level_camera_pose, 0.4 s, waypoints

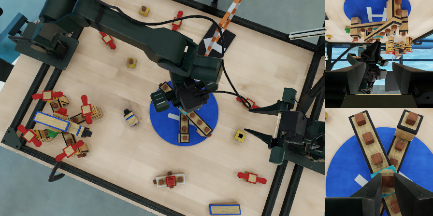R 66 647 106, 19 86 -47, -93 0 -37, 13. L 230 567 52, -84 48 25, -28 0 -96, 49. Camera 766, -1 99 15, 100 1 0
R517662276519586453407500463013 L558642263416548525472500404049

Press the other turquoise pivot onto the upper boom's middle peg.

R517662276519586453407500463031 L558642263416548525472500404050
